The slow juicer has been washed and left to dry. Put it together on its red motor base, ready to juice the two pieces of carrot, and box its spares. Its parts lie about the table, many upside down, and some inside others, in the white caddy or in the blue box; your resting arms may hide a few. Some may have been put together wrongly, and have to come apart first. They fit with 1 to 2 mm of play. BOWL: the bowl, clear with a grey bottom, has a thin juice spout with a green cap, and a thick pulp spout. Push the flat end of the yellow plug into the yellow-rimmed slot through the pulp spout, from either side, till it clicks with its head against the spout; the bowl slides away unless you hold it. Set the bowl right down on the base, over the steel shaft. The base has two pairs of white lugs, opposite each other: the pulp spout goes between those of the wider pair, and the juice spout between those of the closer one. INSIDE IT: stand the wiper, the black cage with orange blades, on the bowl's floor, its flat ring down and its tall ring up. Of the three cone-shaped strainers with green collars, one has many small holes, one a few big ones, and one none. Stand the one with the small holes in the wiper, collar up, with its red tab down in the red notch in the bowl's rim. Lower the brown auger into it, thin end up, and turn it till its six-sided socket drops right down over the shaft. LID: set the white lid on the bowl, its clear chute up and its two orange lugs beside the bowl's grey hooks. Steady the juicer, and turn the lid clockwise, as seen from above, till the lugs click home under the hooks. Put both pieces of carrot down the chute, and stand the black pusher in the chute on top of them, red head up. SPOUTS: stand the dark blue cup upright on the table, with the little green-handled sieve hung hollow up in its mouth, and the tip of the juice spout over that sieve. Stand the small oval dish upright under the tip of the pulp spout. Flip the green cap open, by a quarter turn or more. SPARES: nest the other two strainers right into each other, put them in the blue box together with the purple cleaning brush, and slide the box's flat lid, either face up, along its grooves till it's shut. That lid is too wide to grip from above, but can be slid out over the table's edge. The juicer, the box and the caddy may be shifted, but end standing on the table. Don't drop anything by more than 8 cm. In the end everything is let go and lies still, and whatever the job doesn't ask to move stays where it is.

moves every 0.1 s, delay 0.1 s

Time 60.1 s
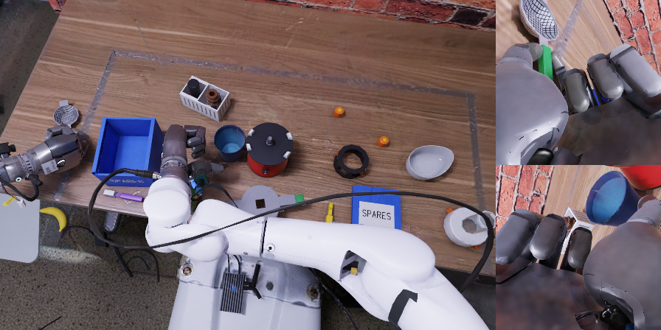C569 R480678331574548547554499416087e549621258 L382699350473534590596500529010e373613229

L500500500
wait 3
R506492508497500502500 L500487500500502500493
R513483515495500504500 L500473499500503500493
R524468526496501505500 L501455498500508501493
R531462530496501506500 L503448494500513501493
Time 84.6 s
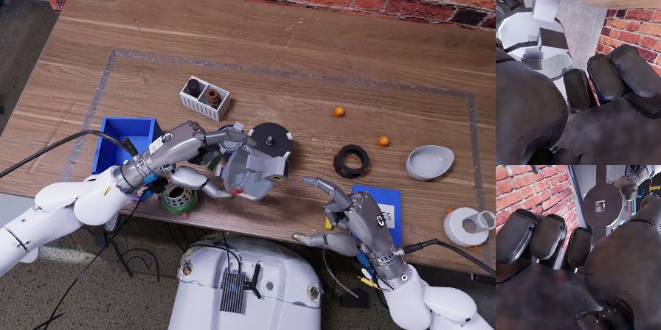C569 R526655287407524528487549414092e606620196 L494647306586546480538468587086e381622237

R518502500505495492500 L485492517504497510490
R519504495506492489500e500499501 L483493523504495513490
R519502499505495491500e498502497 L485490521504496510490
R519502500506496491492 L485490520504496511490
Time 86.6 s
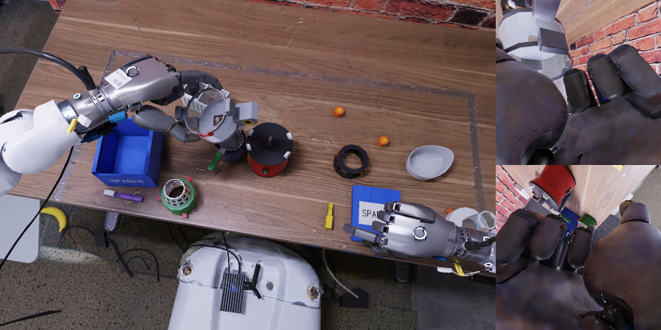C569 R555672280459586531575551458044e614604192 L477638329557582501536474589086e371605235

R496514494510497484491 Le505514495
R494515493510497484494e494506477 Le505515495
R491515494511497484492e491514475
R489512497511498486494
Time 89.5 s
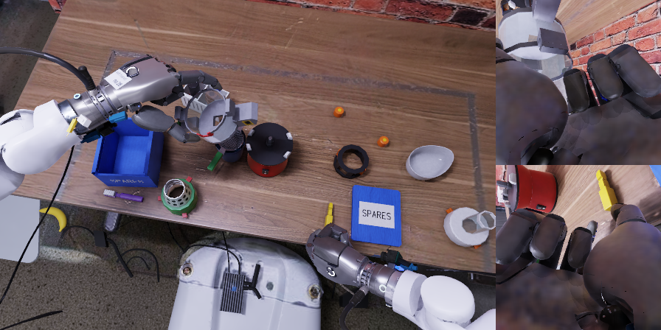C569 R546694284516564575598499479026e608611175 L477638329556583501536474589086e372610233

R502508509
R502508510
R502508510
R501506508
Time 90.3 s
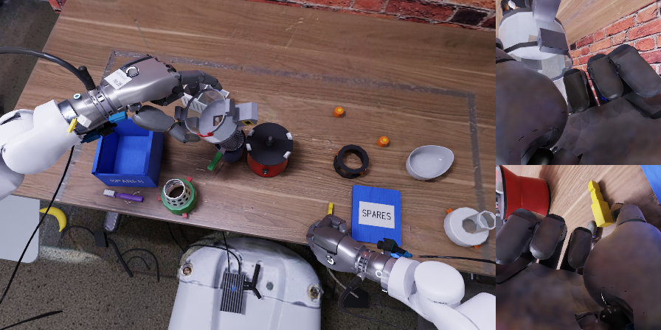C569 R547700290516564575598500479026e606617179 L477638329556583501536474589086e372610233

R502505506
R502505504
R503504502499500500474
R503504499499500500474
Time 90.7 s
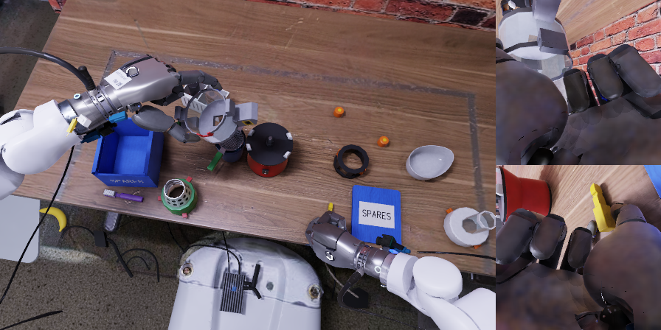C569 R547701292515564575598500480018e606618181 L477638329556583501536474589086e372610233

R502502500500500500492
R501502499500500500492
R501502498499500500492
R501501498
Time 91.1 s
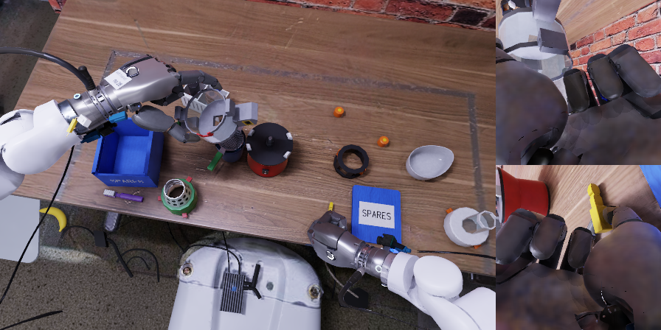C569 R547701292515564575598500480010e606618181 L477638329556583501536474589086e372610233

R501501499
hold
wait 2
R499489499501502501492 L501500499
R499477500501503502492
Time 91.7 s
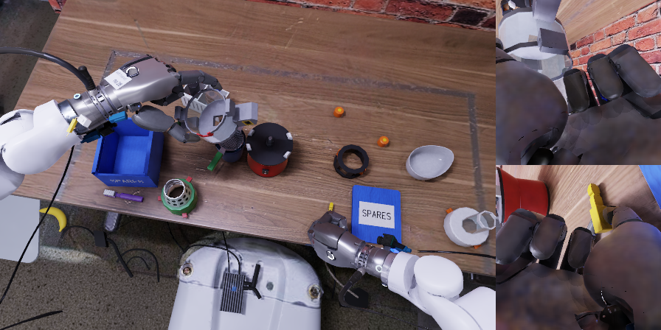C569 R547701291516565575598500479010e606618181 L477638329556583501536474589086e372610233

R491466503503505505492
R487462507505507506492
R484463505504507507492
R482464505503506506492
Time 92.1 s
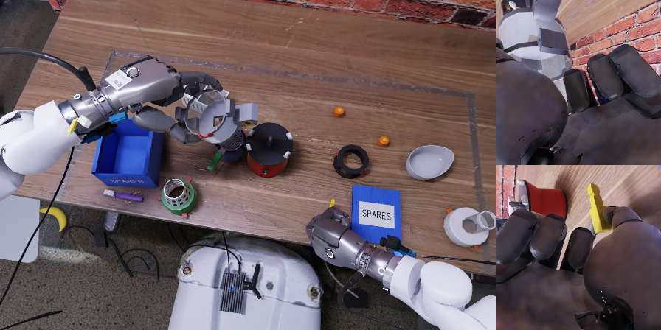C569 R544690291518564575595507471010e606616177 L477638329556583501536474589086e372610233

R480464507503504505492
R478463508503503506492e500502502
R486474507503502504492e501500503
R486475507
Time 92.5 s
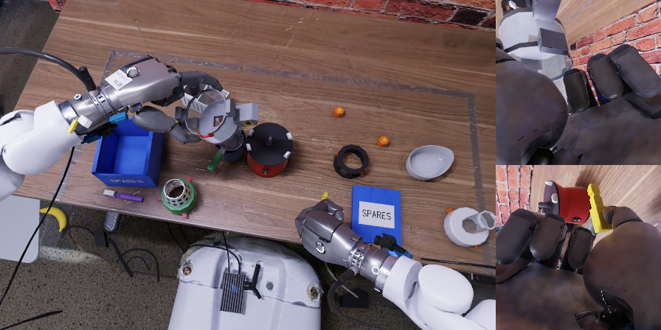C569 R537678293517564574593515466010e605617176 L477638329556583501536474589086e372610233

R481471507501501502492
R475464509501500503492
R484475508
R483475509502499500492
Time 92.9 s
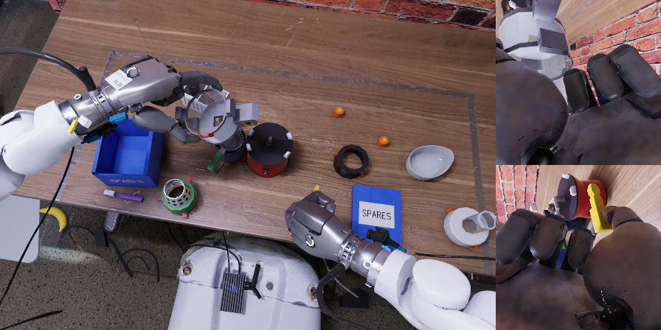C569 R530670294517566574592517465010e604619180 L477638329556583501536474589086e372610233

R478472508501499499492
R473464510502497499492
R482474508502498499492
R482475509502497497492
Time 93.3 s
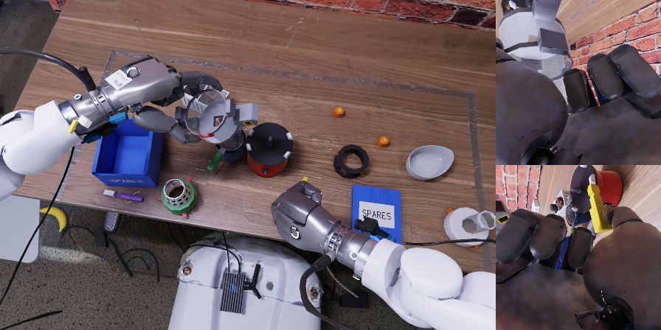C569 R522660296517566574593514466010e603623192 L477638329556583501536474589086e372610233

R477473508501496494492
R471465512502495494492
R480474510502496497492
R480476511503496493492
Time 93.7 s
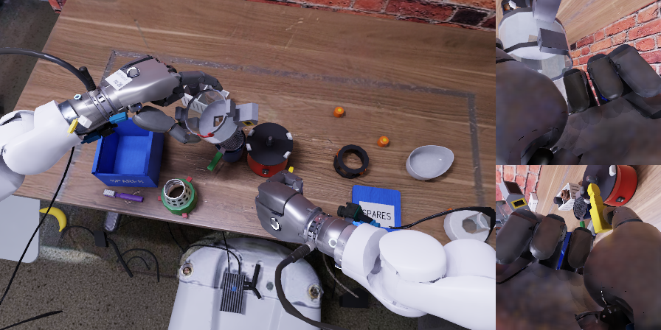C569 R515653298518566573595507470010e601625207 L477638329556583501536474589086e372610233

R477476511502495488492
R473472511503494490492
R477476512504495489492
R479481510503495488492e487474557
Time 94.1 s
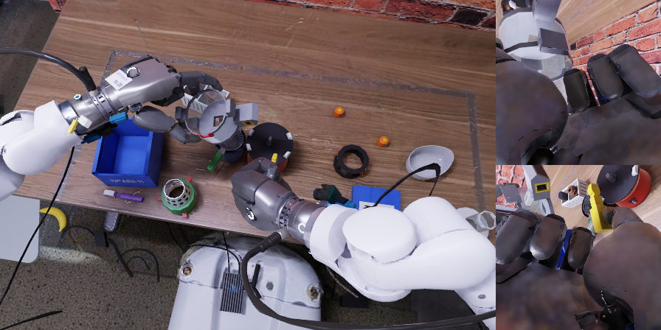C569 R508646301524562575597493475010e596623228 L477638329556583501536474589086e372610233

R481483509502495490492e491469549
R487486510503496489492
R489489509503497490492
R489491507503497492492e493472529
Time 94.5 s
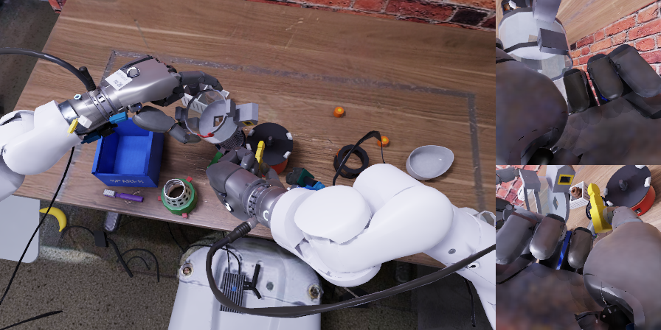C569 R502641304529556578596478480010e591614246 L477638329556583501536474589086e372610233

R492493506502498493492e498470524
R496494505502499495492
R497495505502499496492
R497496506502499495492e498477515
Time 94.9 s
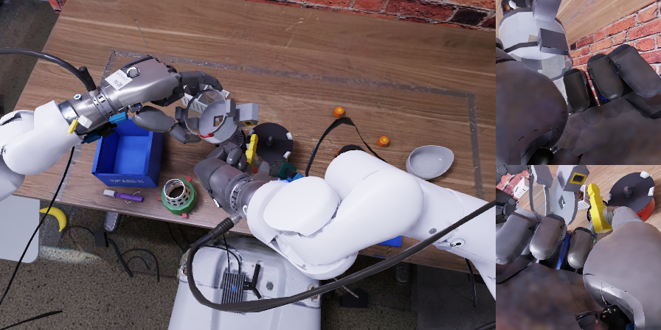C569 R500639307532551580594470482010e588606254 L477638329556583501536474589086e372610233

R496495507502499494492e497471518
R498495507502499495492
R498496504
R498497501e500492503
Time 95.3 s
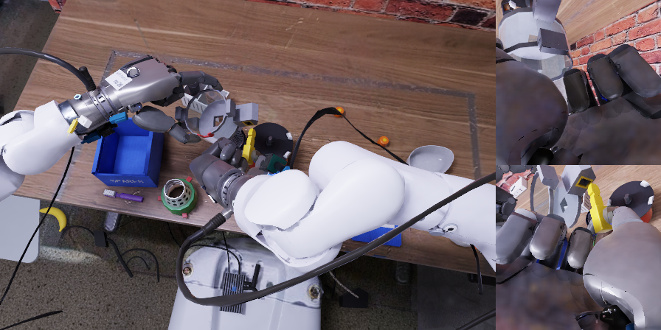C569 R500639309534548581592464482010e587599259 L477638329556583501536474589086e372610233

R498497500e501494502
R499497500
R499497500
R499497500
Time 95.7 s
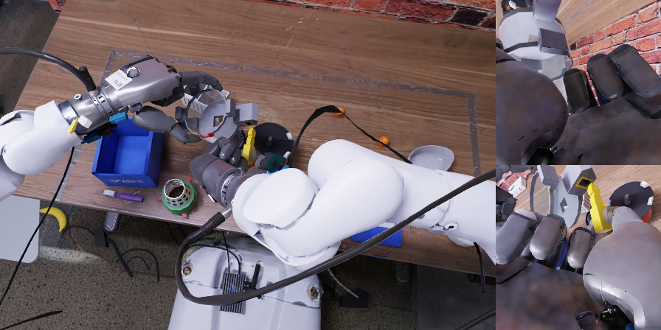C569 R499639309534547581591463483010e587597259 L477638329556583501536474589086e372610233

R499498500
hold
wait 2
R500500501500499500492
R500501501500497501492
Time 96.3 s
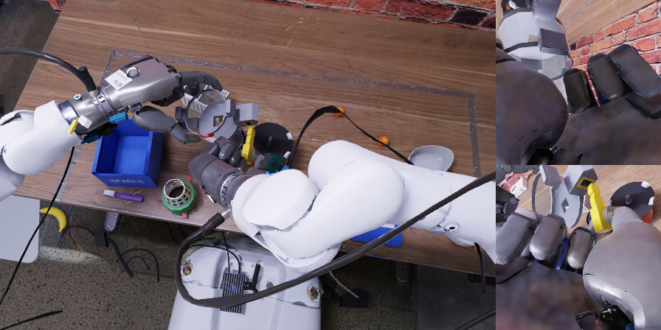C569 R499638309534547581592464483010e588597259 L477638329556583501536474589086e372610233

R500501501500497501492e510489497
R501502500499497501492e511487497
R501501501500496501492
R501501501500496501492
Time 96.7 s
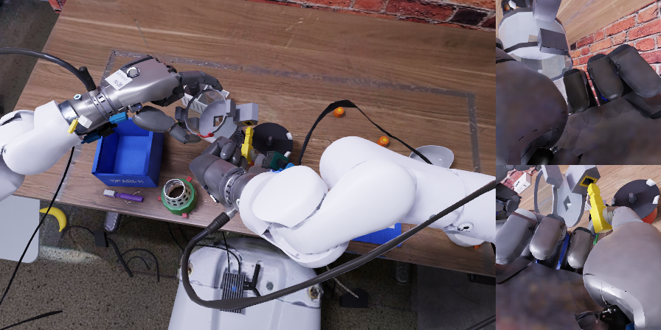C569 R499638309529548583593466487010e590594258 L477638329556583501536474589086e372610233

R501502500499497501492
R501502500499497501492
R501502501499496502492
R501502501499496502492
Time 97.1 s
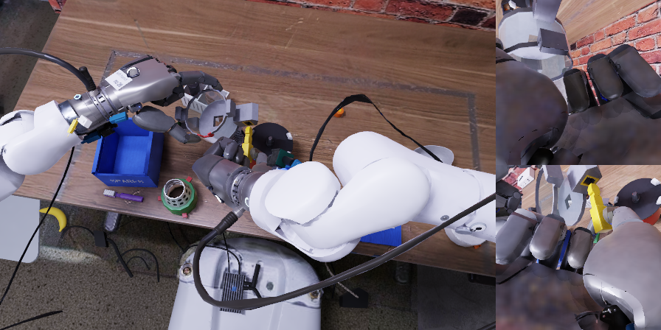C569 R499639310524549584594468492010e593594257 L477638329556583501536474589086e372610233

R501502501499497501492
R500502501500497501492
R501501505
R501501506e501495501
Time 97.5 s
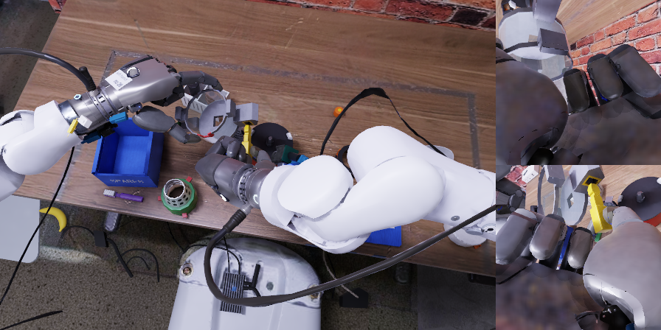C569 R499639311519550585595469496010e594594255 L477638329556583501536474589086e372610233

R501500507e500494503
R501500507
R501501507
R500501506
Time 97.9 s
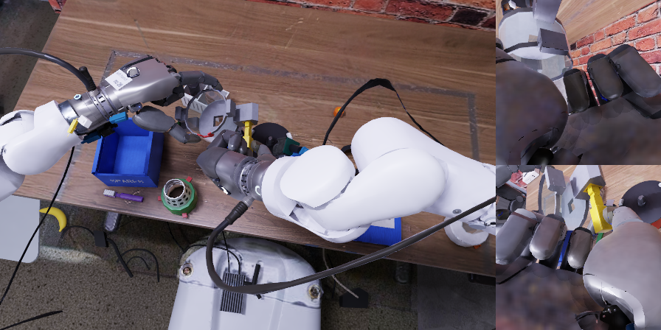C569 R499638313519550585595470496010e595593255 L477638329556583501536474589086e372610233

R500501503
hold
hold
hold
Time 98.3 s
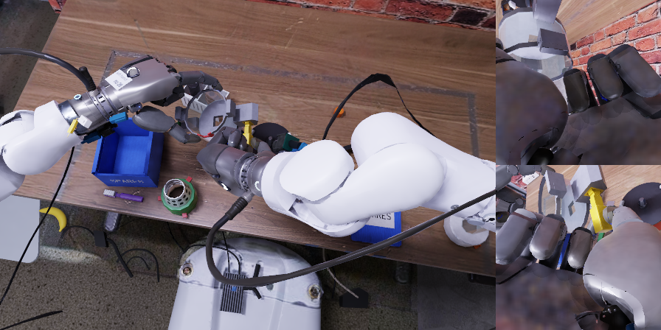C569 R499639314519550585595470497010e594593256 L477638329556583501536474589086e372610233

R500501496
R500501492
R500502490
R500502493
R500502494
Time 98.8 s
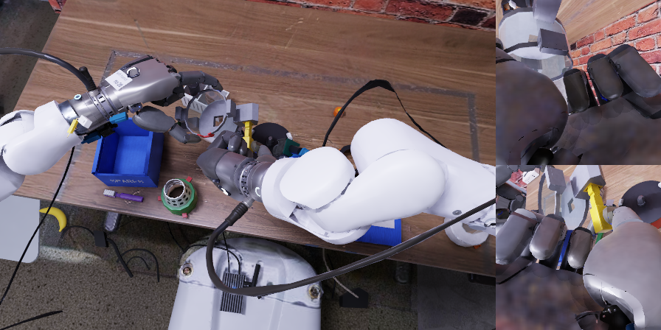C569 R499638313519549585595469496010e595593255 L477638329556583501536474589086e372610233

R499502492
R499503490
R499503491
R500502495
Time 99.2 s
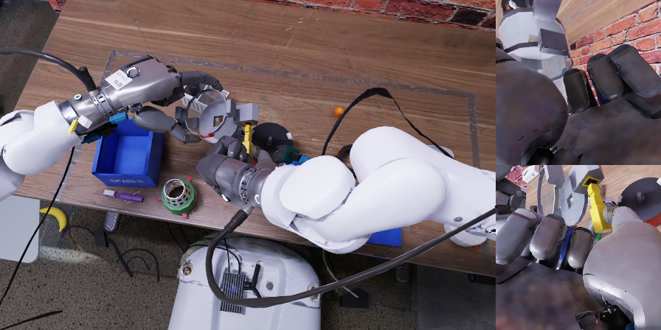C569 R499639310519549585595469496010e595593255 L477638329556583501536474589086e372610233

R500502497
R500502498
R500501498
R500501498
R499501498
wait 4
R500500501498500500492
R501499502497499500492
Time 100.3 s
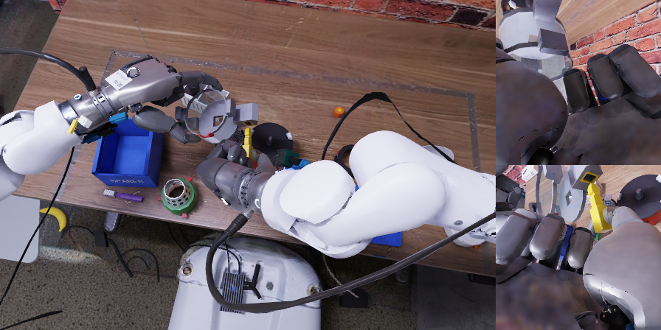C569 R499639309519550584595470497010e595594255 L477638329556583501536474589086e372610233

R501498505497499500492
R501497506497499500492
R501497508
R501497509
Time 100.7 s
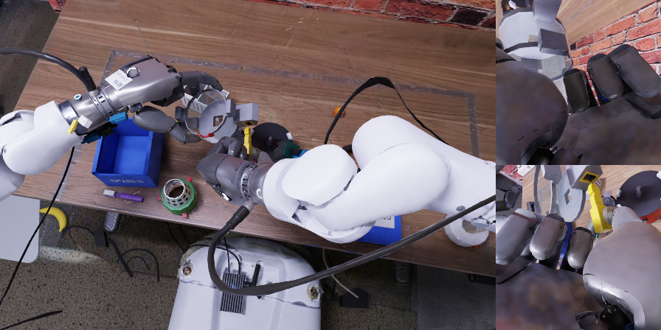C569 R499639310518554582595469500010e595592256 L477638329556583501536474589086e372610233

R501498508
R501497508
R500497509
R501497509e500491503
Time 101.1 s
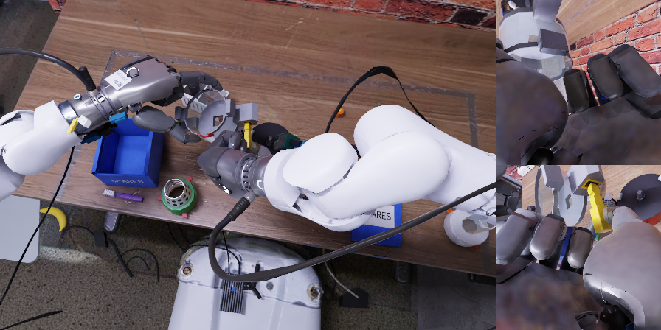C569 R499639313517554582595469500010e594591256 L477638329556583501536474589086e372610233

R501498505e502492502
R502499502
hold
hold
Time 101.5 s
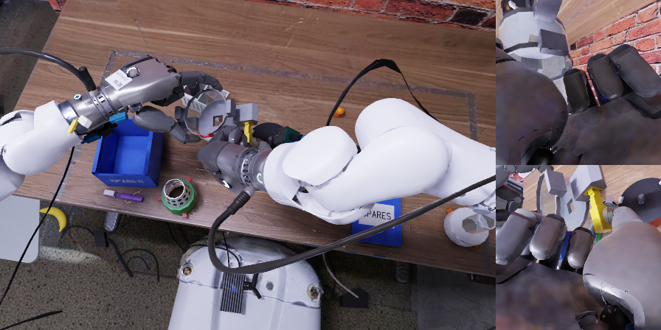C569 R499638314518554582595469500010e594589257 L477638329556583501536474589086e372610233

hold
R500500505502500500493
R500501508503500500493
R500501509
R500499510
R501498512
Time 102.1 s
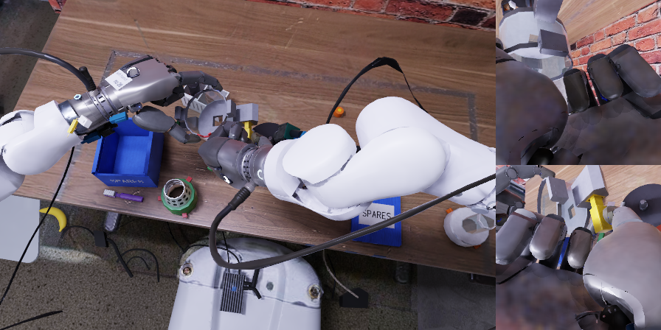C569 R499639317517552584595469499010e594590257 L477638329556583501536474589086e372610233

R502496515
R502496514
R501497512
R501497510e501491502
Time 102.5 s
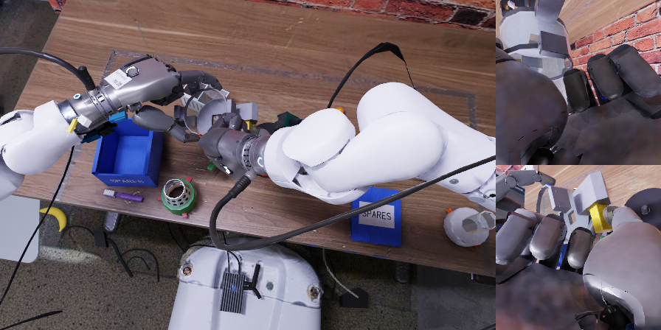C569 R499639321517553583595469500010e593589258 L477638329556583502536474590086e372610233

R502496508e502492501 L502500498
R503496507 L502500497
R503497503 L502501496
R503497500 L502501496
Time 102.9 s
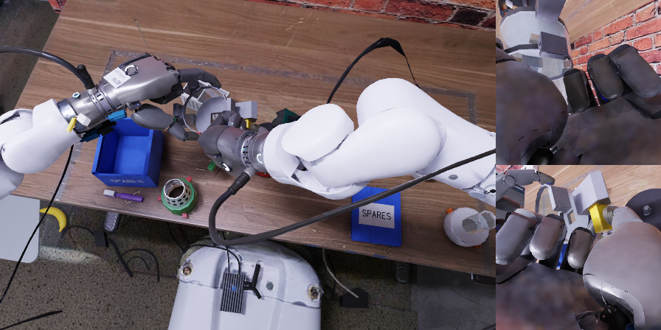C569 R499639321516553583595469501010e593588258 L477637330556583502536473590086e372610233

R502498498 L502501497
R501499497 L501502499
R500499498 L500502500
hold
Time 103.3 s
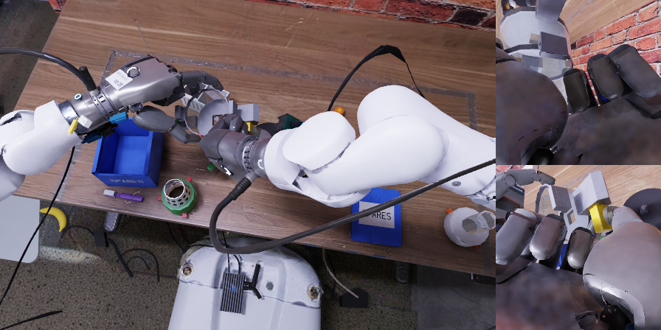C569 R500639320517552584595469499010e594588258 L478637329557582501537474589086e372610233

R500498501 L499501502
R500498501 L499501502
R499498501 L498501501
R499498501 L498500501
R499498501
hold
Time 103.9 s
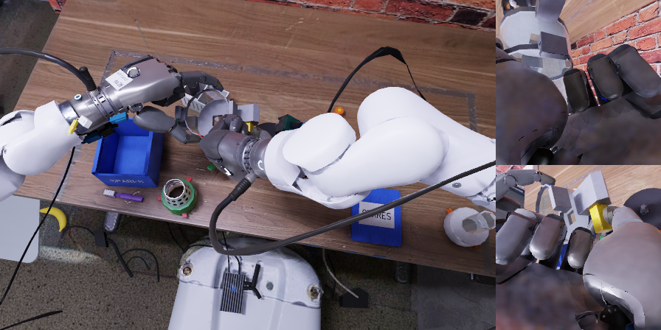C569 R500638320518552584595469499010e594588258 L478637329557582501537474589086e372610233

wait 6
R501500500500501500521
R501500500500500500521
R500500500500500500513
R500502498 L501498502
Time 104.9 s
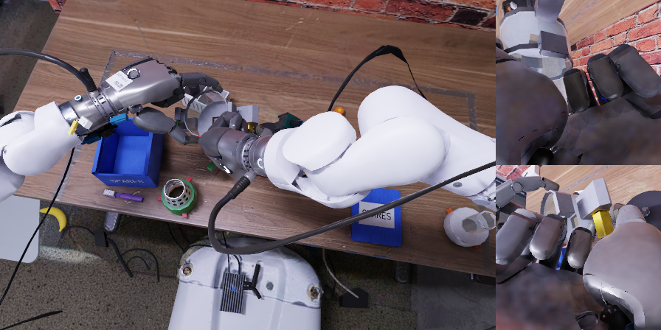C569 R499637320518551584595470498024e594588258 L477638328556583501537474589086e372610233

R500502498 L501498502
R500502499 L500498501
L500498501
R498495489
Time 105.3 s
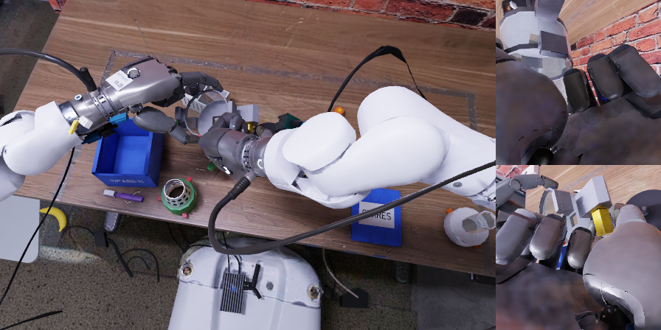C569 R500638320518552584595470498025e594588258 L478638329556583501537474589086e372610233

R496488478
R494483474
R495483476
R497490486
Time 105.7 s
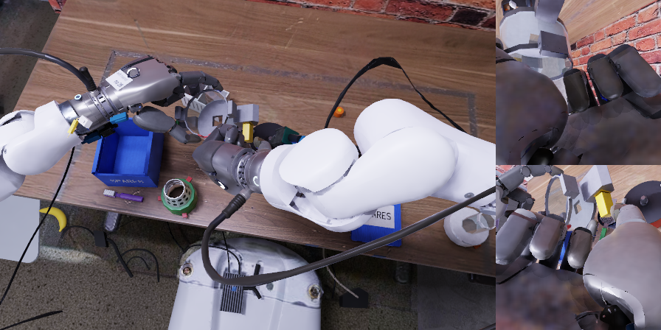C569 R498633312518552583595470498025e595586258 L478638329556583501536474589086e372610233

R499496496
hold
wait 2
R508507504
R516513507
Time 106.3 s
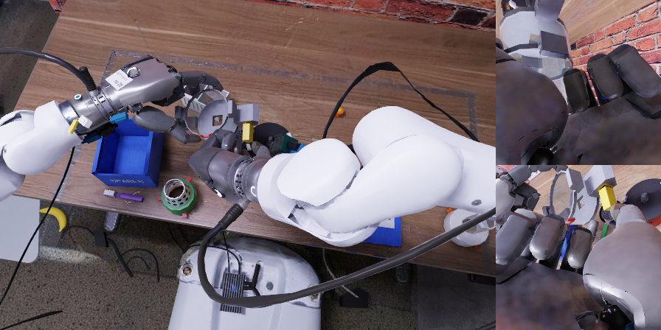C569 R498632310518552584595470499025e595585257 L478638329556583501536474589086e372610233

R517515507
R513512506
R507506506
R503501508
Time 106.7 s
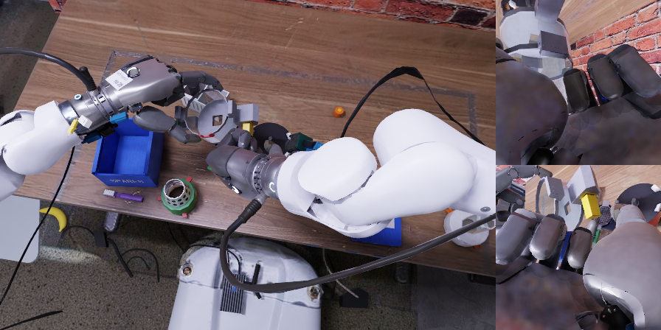C569 R503636312518552584595469499025e599587254 L478638329556583501536474589086e372610233

R501499509
R500498510
R501497508
R501497506 L501500498
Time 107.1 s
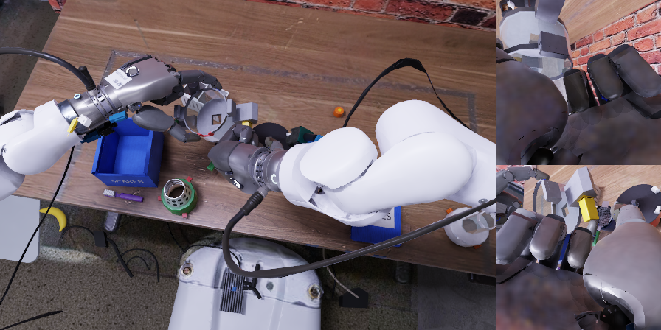C569 R503637314517553583595470500025e598587254 L477638329556583502536474590086e372610233

R501498501 L501500498
R501498497 L501500498
R501500494 L501500498
R501500496
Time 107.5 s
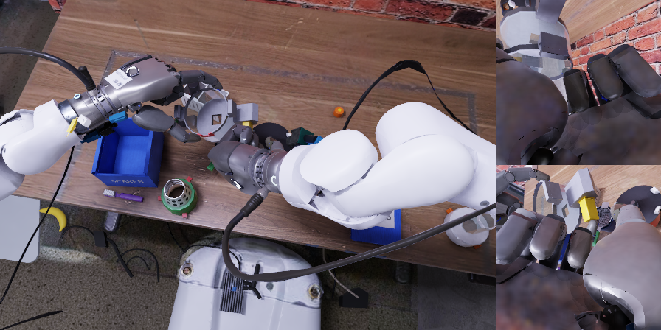C569 R504637314518552584595469499025e599587254 L478637329556583501536474589086e372610233

R500501495
R500502494
R500502492
R500503491
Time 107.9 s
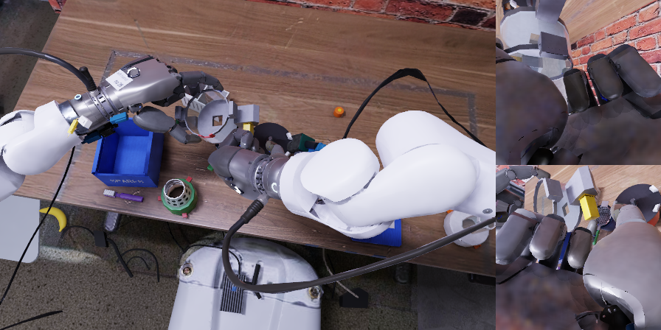C569 R504637312518551584595470498025e599587253 L478637328556583501537474589086e372610233

R500502494
R500502497
hold
hold
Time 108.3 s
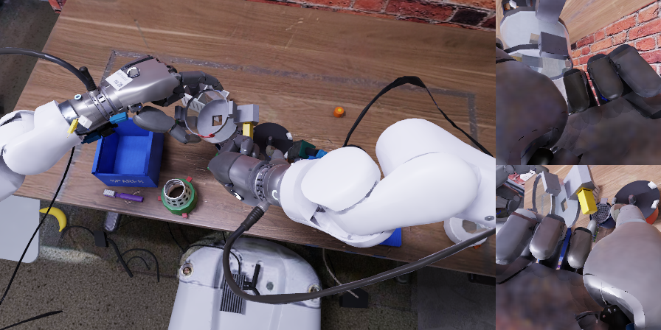C569 R504637310518552584595470498025e600588252 L478638329556583501536474589086e373610233

hold
R501501499498504503500 L507504502498500504490
R502501498497507506500 L515507503496500507490
R506502496496509508500 L526507504496501507490
R508502493496510509500 L533509506497502507490
R508502494497509507500 L532507505497502506490
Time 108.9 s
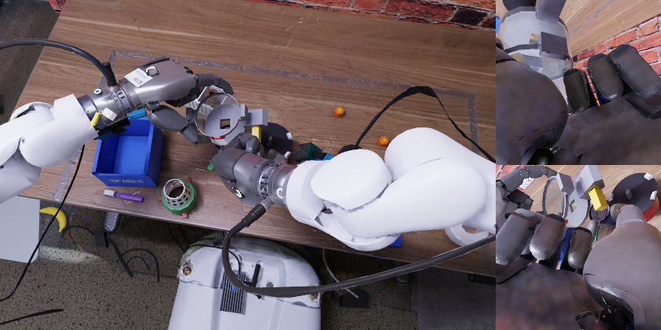C569 R505638309521557579597478490025e603589248 L483643330547588496538484591086e375612238

R509504493496509507500 L533505506498503506490
R511505493495510509500 L534508507498504507490
R512505494496510508500 L533508507498503506490
R513505494496510508500 L532510507499504507490
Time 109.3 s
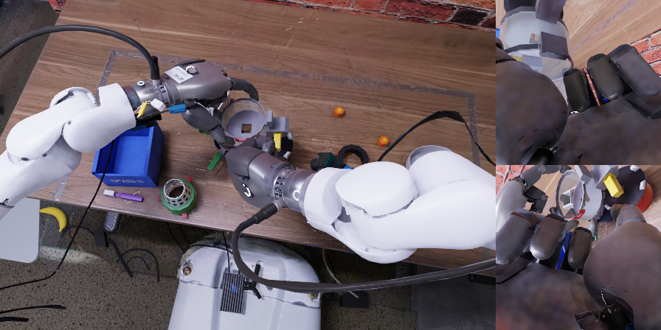C569 R509639306525564572597488477025e608591241 L495649332537592490543493590086e383617248

R514506494496510509500 L532514507499505508490
R514506495496509508500 L529513506499505507490
R517508494495510509510 L522513504499504506490
R520510494495513511510 L515518503500504506490
